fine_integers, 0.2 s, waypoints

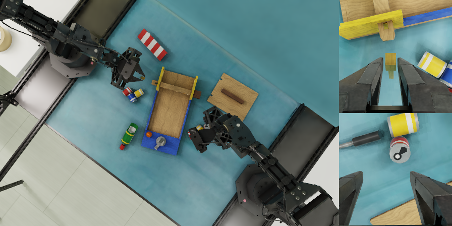R 74 -163 94, -11 3 -99, 44 90 -2, 48. L 72 177 100, 17 -65 -74, -98 -15 -9, 10. Camera -27 -23 1068, 5 3 -100, 59 -81 0
7433,-16307,9377,-6875,-29472,-119,4753,7158,17670,9954,19466,-17308,8353,1042

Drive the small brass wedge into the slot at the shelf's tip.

7308,-14862,8410,-3756,-29802,-374,4820,8534,15640,11793,19055,-13013,10123,0
